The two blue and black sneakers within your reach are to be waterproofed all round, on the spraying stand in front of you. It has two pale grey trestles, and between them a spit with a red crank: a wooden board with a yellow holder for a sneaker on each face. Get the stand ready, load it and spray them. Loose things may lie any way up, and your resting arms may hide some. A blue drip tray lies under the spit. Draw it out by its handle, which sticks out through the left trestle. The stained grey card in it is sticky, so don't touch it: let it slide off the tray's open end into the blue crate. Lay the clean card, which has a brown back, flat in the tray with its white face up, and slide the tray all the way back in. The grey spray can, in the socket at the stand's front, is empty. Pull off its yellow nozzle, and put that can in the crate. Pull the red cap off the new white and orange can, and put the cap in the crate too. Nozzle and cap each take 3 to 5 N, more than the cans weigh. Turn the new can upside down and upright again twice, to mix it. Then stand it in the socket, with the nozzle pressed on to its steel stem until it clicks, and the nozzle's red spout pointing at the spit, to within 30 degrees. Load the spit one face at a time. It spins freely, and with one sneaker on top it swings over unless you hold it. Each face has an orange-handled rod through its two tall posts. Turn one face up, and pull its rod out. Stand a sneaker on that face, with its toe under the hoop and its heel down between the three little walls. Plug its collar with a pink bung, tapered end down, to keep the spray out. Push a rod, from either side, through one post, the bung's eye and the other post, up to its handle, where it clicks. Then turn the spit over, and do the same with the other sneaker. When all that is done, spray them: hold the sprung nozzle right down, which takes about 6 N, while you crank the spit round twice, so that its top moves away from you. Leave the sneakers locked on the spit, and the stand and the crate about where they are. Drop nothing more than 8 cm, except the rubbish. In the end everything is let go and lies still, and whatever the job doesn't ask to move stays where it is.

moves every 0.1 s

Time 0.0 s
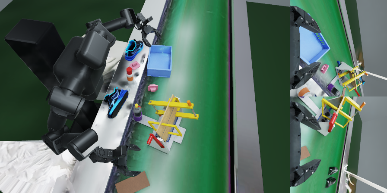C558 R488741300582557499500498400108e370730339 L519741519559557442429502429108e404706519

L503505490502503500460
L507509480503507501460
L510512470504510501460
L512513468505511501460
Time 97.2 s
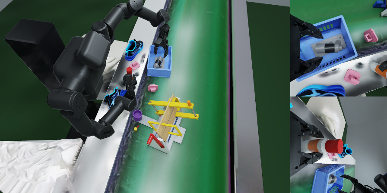C558 R462778478489534594599500512054e417737349 L526778525491598482414501550076e468671527

R499497501501500500460
R499498501500500500460
R499498501500500500460
R499497500501500500460
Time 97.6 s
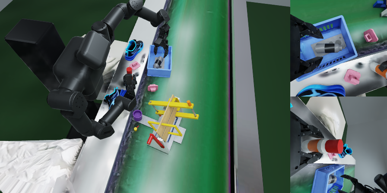C558 R462778478489534593599500512052e417737349 L526778525491598482414501550076e468671527

R499497500
R499498501
R499498501
R499498501
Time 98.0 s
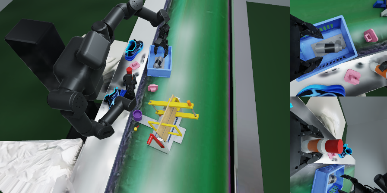C558 R462778478489533594599500512052e417737349 L526778525491598482414501550076e468671527

R500498501
R500498501
R499498501
R499498500
R499498500
R499498501
R499498501
R499498500
R500498500
R500498501
R499498501
R499498500
R499498500
R499498500
R499498501
R500498501
R500498501
R500498501
R500498501
R500498501
R500498501
R500486500
R500475500
R506460499501502499490
R511455496501505499490
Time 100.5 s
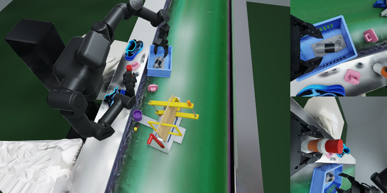C558 R463769477491535593600501509052e416737346 L526778525491598482414501550076e468671528

R524467483502512499490e494499481
R533483471502518499490e486499476
R529497456500517499490 L497496489498500502495
R519495451501514500490 L493493479496500503495
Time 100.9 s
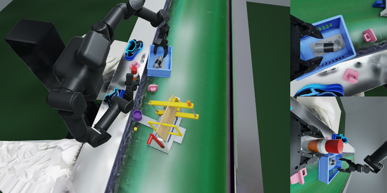C558 R474763463512534593599500487052e410736337 L525778523489597480413500550074e466671528

R514497447501512500490 L490488463492500503500
R511497445500511500490 L486484454490499504500
R508497445500510500490 L485482448489499504500
R507496445501509499490 L485482447489500504500
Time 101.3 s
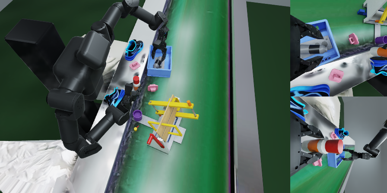C558 R478763441526534591596501472052e399732323 L518772506483593468412501548071e460670531

R506497445501508499490 L484482446489500505500
R505498444500508499490 L484482447489500505500
R503498444500508499490e471479473 L483482448489500504500
R502498444500507500490e472477475 L483482448489500505500
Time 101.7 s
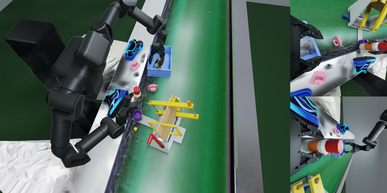C558 R479763419536533587592501462052e388724311 L511765485477585453412501547071e456670533

R501498446500507500490 L482482447489500505500
R501498448500506499490 L482482448489500505500
R500498460500504499490 L482482448489500505500
R501500469499503500490 L482482449489500505500
